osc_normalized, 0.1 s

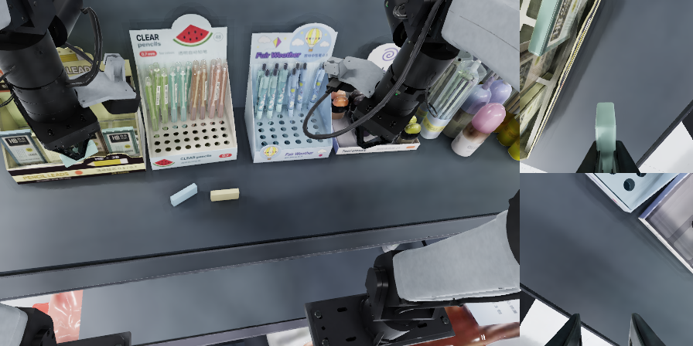R 246 -257 134, 14 2 -99, 67 -74 8, 29. L 266 178 132, 4 2 -100, -87 -50 -4, 9. Camera -91 15 554, 55 -17 -82, -18 -98 9

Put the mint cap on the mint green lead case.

[-0.001, -0.025, 0.005, -0.001, 0.001, -0.020, 0.39, 0.061, -0.061, 0.032, 0.006, -0.009, -0.134, 0.94]
